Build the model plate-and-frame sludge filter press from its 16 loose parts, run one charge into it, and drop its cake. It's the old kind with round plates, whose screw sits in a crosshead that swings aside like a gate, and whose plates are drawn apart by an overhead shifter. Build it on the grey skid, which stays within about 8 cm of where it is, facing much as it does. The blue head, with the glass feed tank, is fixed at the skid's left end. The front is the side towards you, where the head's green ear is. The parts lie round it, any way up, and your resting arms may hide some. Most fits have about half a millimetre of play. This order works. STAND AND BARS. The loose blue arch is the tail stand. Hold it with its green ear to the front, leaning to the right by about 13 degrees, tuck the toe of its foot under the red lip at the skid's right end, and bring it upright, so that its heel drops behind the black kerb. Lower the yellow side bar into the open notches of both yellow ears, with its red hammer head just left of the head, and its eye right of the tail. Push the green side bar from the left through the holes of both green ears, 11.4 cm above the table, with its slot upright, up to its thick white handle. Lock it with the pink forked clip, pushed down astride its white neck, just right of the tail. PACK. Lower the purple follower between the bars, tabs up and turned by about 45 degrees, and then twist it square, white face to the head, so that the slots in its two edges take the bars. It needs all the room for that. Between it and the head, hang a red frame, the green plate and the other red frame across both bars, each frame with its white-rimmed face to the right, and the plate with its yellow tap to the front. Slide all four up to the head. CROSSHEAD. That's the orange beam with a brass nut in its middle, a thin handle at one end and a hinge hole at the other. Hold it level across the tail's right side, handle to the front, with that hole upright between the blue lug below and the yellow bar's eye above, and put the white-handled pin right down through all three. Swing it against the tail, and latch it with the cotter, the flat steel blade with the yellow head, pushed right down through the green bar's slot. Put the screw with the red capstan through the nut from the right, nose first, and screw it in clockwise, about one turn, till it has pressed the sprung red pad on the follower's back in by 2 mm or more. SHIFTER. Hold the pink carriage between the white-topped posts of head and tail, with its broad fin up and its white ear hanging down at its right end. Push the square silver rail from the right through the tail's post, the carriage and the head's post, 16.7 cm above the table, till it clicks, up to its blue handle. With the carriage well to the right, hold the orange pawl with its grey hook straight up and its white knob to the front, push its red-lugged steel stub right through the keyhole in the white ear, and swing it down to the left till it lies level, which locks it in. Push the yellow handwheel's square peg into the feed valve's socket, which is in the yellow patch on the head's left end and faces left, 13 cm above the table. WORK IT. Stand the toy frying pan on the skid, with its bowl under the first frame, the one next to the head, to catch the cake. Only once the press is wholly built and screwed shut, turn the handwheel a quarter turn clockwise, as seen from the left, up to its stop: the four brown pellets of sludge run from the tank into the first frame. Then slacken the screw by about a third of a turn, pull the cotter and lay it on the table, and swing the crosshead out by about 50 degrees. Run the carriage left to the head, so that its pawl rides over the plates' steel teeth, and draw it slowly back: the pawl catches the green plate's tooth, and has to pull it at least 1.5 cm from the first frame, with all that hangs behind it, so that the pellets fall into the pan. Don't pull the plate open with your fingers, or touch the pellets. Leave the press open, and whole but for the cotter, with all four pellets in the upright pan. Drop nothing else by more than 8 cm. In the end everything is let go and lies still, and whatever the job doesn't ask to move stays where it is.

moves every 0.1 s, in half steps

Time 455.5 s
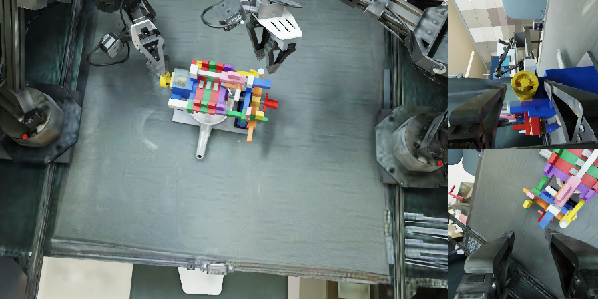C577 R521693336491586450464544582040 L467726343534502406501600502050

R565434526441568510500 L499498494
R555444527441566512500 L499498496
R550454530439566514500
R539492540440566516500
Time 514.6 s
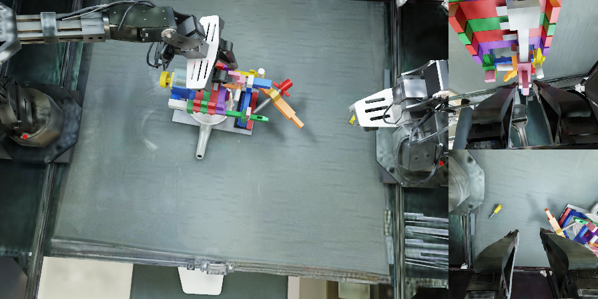C577 R570694307488599500403489481027 L507711340551586497518493598020

L500502500500500500480
L500502502498500500480
L500498500500500500492
L500500502500498500493
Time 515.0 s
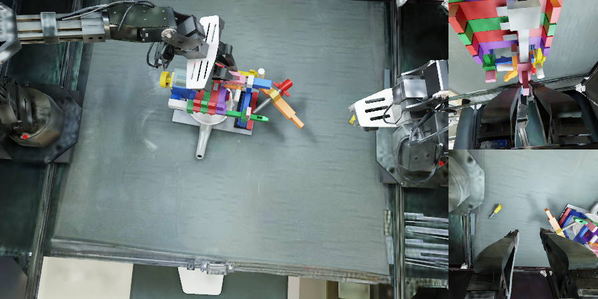C577 R570694307488599500403489481027 L507711340551586497518493598008

L500500502500498500493
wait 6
L496500503
L494500501
L488500502
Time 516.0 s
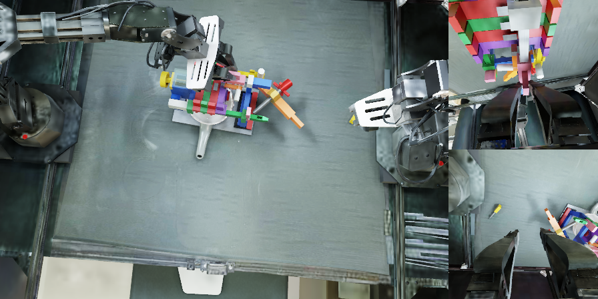C577 R570694307488599500403489481027 L507711340551586497517493598008

L483502505
L478502504
L476500504
L476500504
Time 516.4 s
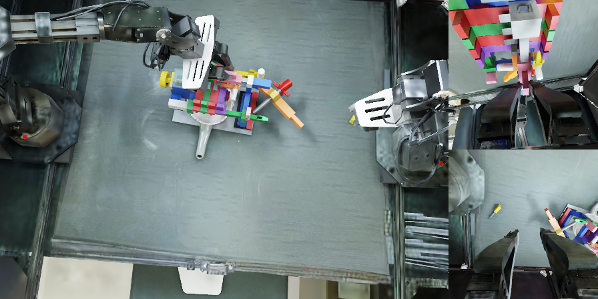C577 R570694307488599500403489481027 L505711340551586497517493598008

L476502504
L476502504
L476500504
L476500504
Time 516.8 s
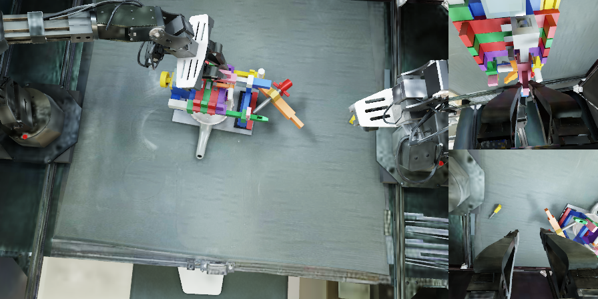C577 R570694307488599500403489481027 L502711341551586497517493598008

L476500504
L476502504
L476500504
L476502504
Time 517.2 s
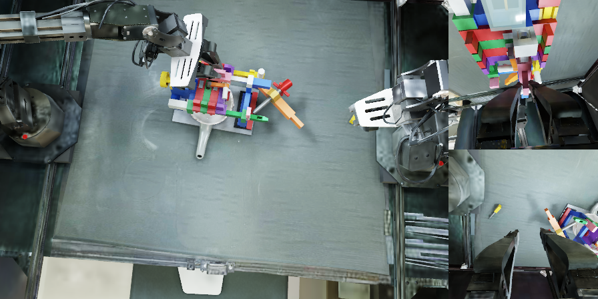C577 R570694307488599500403489481027 L499711341551586497517493598008

L476500504
L476500504
L480502503
L485500505
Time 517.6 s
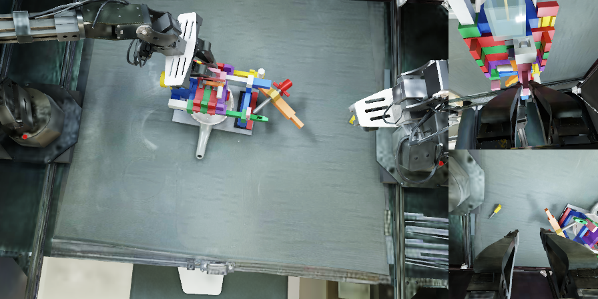C577 R570694307488599500403489481027 L496711342551586497517493598008

L486500502
L488500502
L492500503
L494502501
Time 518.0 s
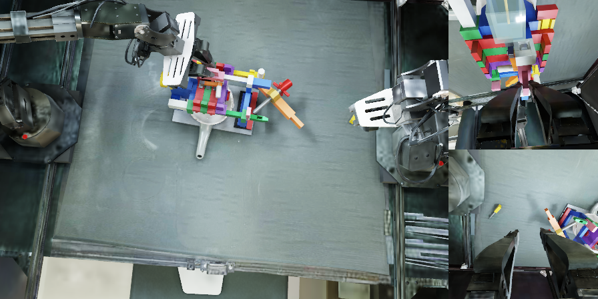C577 R570694307488599500403489481027 L496711342551586497517493598008

L494502501
L494502501
L494502501
hold
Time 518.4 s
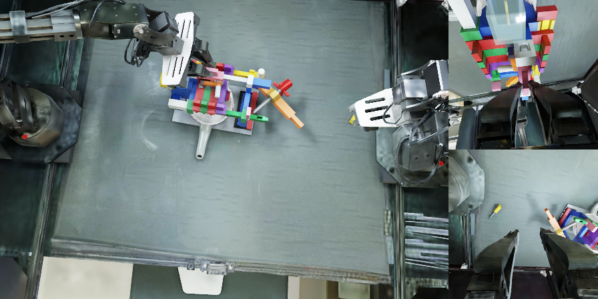C577 R570694307488599500403489481027 L495711342551586497517493598008

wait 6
L504500499
L508500499
L510500498
L514500498
L516500497
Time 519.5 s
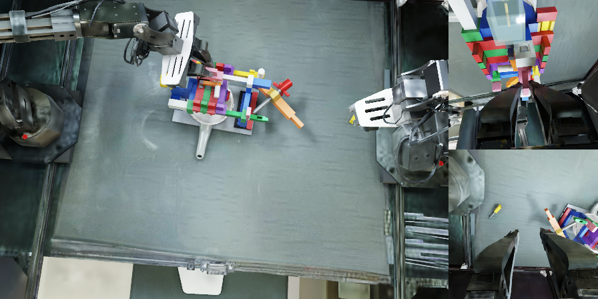C577 R570694307488599500403489481027 L495711342551586497518493598008

L518500499
L520500497
L522500496
L522500496
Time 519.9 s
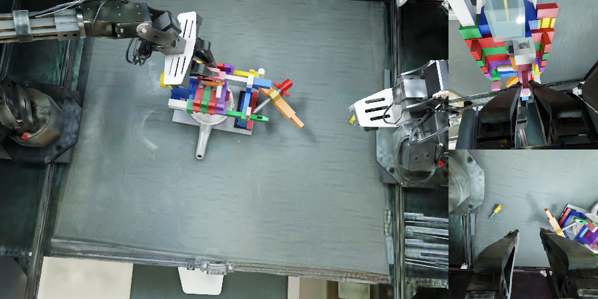C577 R570694307488599500403489481027 L496711342550586497517494598008

L522502496
L522502496
L522500496
L521502494
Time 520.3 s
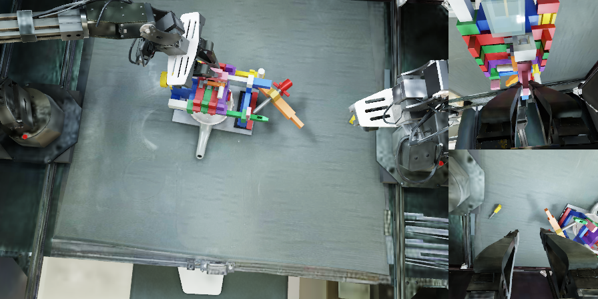C577 R570694307488599500403489481027 L498711342550586496518494598008

L524500496
L523502494
L522500496
L521500494
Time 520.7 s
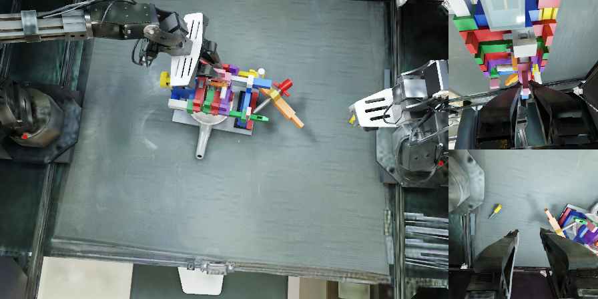C577 R570694307488599500403489481027 L499711341550586497518494598008

L521502494
L524500496
L524502496
L522502496
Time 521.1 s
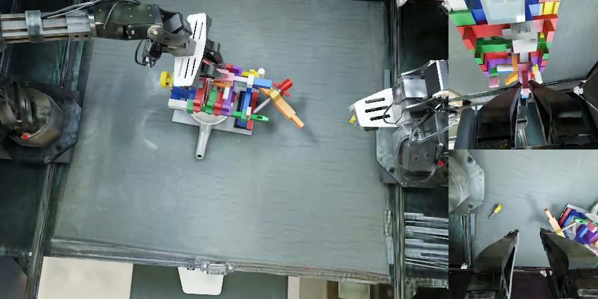C577 R570694307488599500403489481027 L501711341550586497517494598008

L519502495
L520500497
L520502497
L518502497
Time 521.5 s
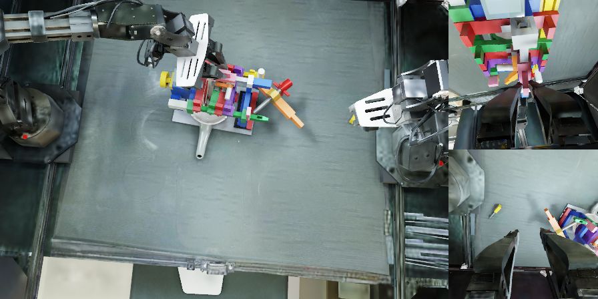C577 R570694307488599500403489481027 L502711341550586496517494598008

L516500497
L512502498
L512502498
L512502498
L514502498
L512500498
L512500498
L512502498
L514500498
L514500498
L514502498500500500493
L513502496
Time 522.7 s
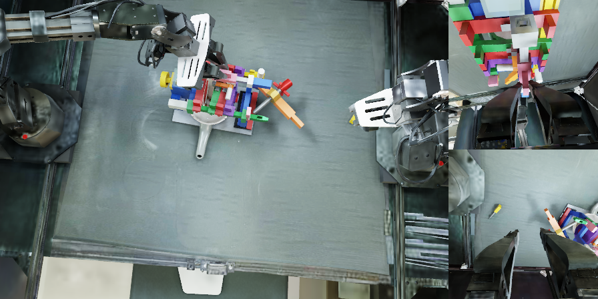C577 R570694307488599500403489481027 L502711341550587496518494598008

L515500495
L516498497
L515500495
L516500497
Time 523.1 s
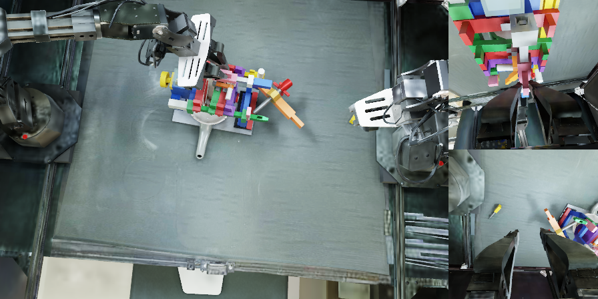C577 R570694307488599500403489481027 L503711341549587496518494598008

L516500497
L516498497
L514500498
L514498498
L514500498
L514498498
L513500496
L514500498
L514500498
L514500498500500498519
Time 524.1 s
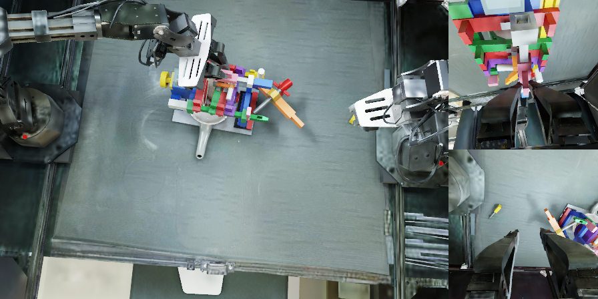C577 R570694307488599500403489481027 L503711341549587496518494598010

L514500498500500498519
L514496498500500498514
L512488496
L508490497
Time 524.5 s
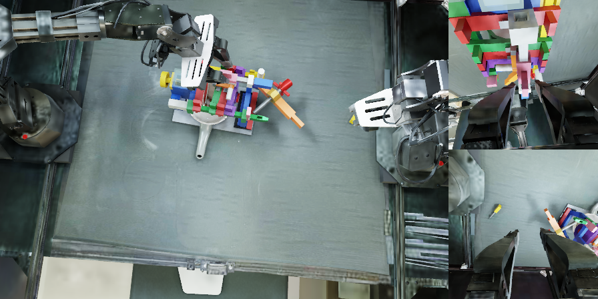C577 R570694307488599500403489481027 L504712341549587496518494598025

L504494497
L504494497
hold
hold
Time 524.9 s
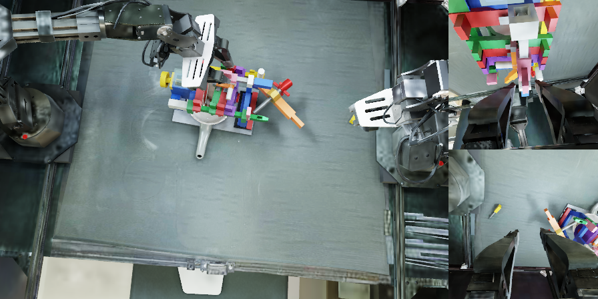C577 R570694307488599500403489481027 L505711340550587496518494598025

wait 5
L488482502
L480462501
L456434503502504500500
L438412504504506499500
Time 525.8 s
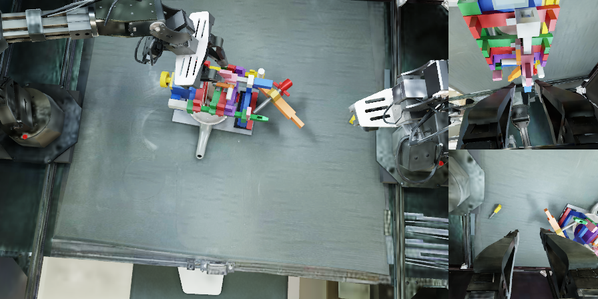C577 R570694307488599500403489481027 L502707339548587495519495598025

L401422500515528508500
L370440499527546516500
L347466497532556521500
L339484492531560525500
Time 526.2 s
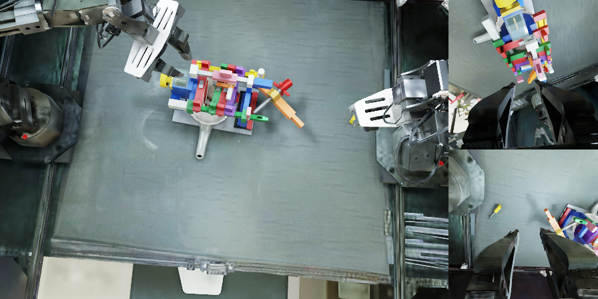C577 R570694307488599500403489481027 L479694337540592496548483586025

L337498495529562528500
L337504495527562530500
L352510498523554529500
L364514498519550527500
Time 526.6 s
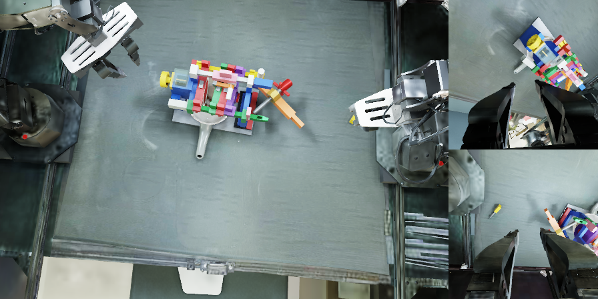C577 R570694307488599500403489481028 L453692335525597499579480558025

L389518500514542524500
L403518500511536520500
L425518500509526517500
L441516502507520515500
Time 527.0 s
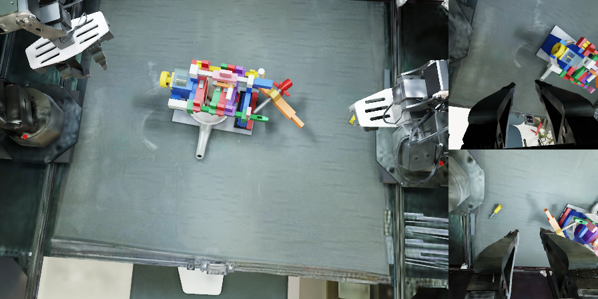C577 R570694307488599500403489481028 L438693334517599501591484539025

L466516504504512512500
L482516503502506510500
L490514504501502508500
L492514503499502506500
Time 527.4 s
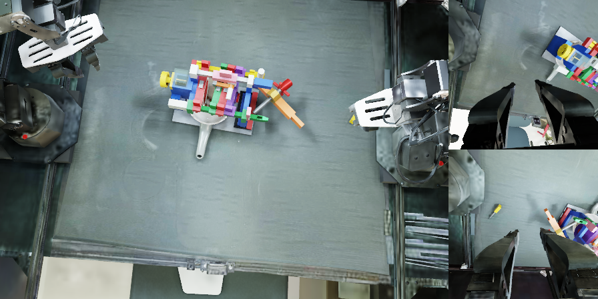C577 R570694307488599500403489481028 L435693334515599502592485536025

L494514503499502506500
L494514503501502506500
L496512503
L498508502
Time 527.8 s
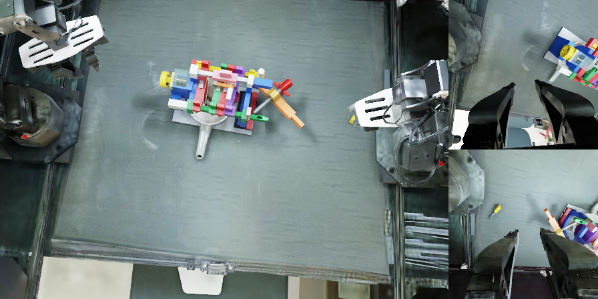C577 R570694307488599500403489481028 L435694334513599502593487535025

L500504502
hold
hold
hold
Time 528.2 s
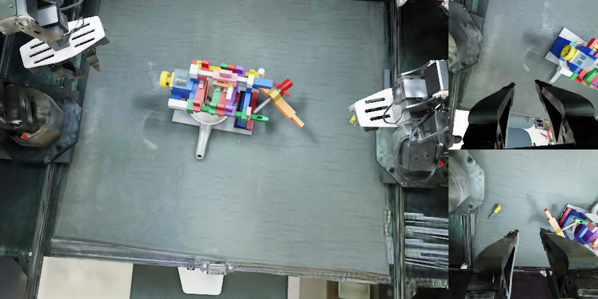C577 R570694307488599500403489481028 L435695334512599502593488535025

hold
hold
hold
hold
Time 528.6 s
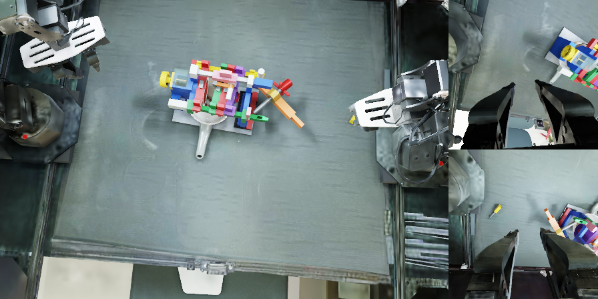C577 R570694307488599500403489481028 L435695334512599502593488535025

hold
hold
hold
hold
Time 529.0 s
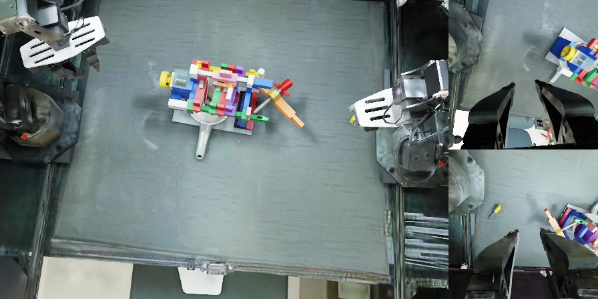C577 R570694307488599500403489481028 L435695334512599502593488535025

hold
hold
hold
hold
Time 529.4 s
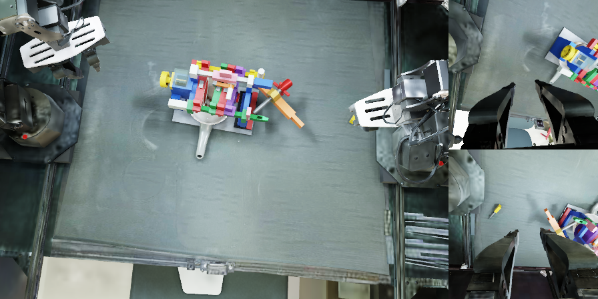C577 R570694307488599500403489481028 L435695334512599502593488535025

done
